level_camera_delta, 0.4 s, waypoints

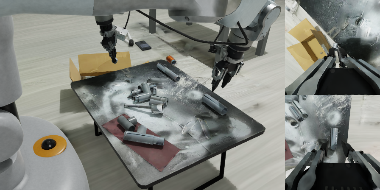R 252 476 786, -13 97 22, 86 0 50, 40. L -120 512 1067, 14 99 10, -28 14 -95, 10. Camera 823, 0 54 84, 100 0 0

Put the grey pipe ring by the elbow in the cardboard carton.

R501500499500500500501 L437554638501461485490
